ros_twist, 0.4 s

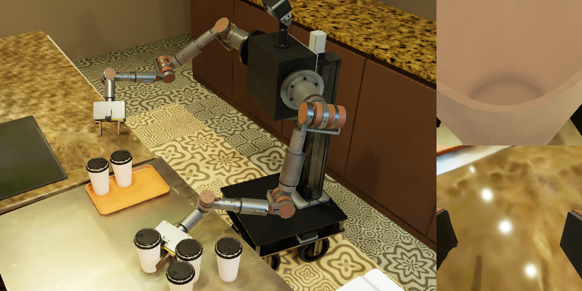R 807 -233 94, 23 66 -71, 95 -32 1, 72. L 830 543 42, 86 46 -19, 47 -88 0, 68. Base. Camera 1062 1734 1338, -31 -77 -56, -93 37 0

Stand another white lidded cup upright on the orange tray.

right_twist: {linear: {x: 0.000, y: 0.000, z: 0.000}, angular: {x: 0.00, y: 0.00, z: 0.00}}
right_gripper: {position: 0.072}
left_twist: {linear: {x: 0.002, y: 0.001, z: 0.055}, angular: {x: 0.00, y: 0.01, z: 0.00}}
left_gripper: {position: 0.065}
cmd_vel: {linear: {x: 0.000, y: 0.000}, angular: {z: 0.000}}
